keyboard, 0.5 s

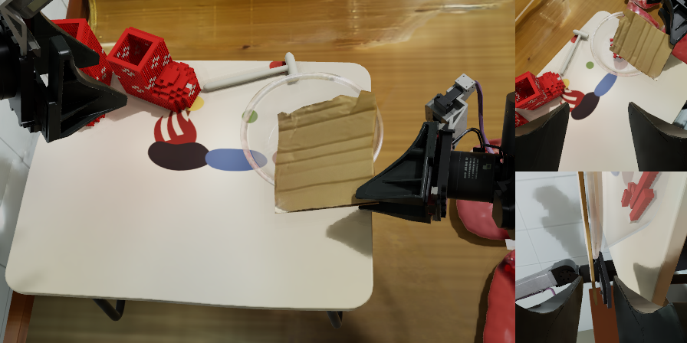R 55 674 268, -96 16 22, 15 99 -6, 29. L -205 456 315, 74 48 47, 55 -2 -84, 57. Camera 727, -11 91 41, 99 12 0

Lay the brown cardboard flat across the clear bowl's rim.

R> d46 r22 s20 i2 e12 l1
